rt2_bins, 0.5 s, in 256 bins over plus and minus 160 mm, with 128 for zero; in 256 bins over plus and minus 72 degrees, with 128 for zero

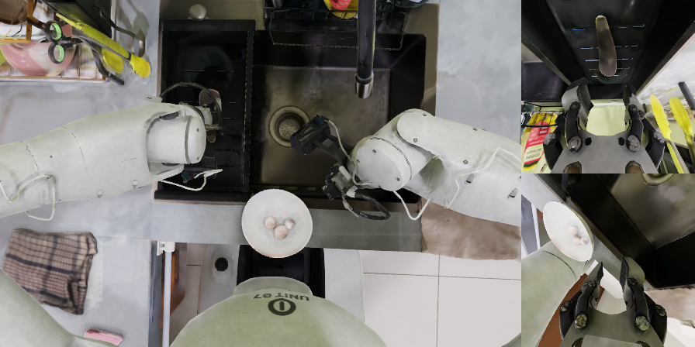R 279 -94 315, -23 26 -94, 63 -69 -34, 30. L 431 184 263, 33 1 -94, 2 100 1, 56. Camera 295 7 1075, 0 6 -100, 3 -100 -6

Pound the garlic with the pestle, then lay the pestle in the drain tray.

0 128 128 128 128 128 128 191 129 128 131 128 128 128 135
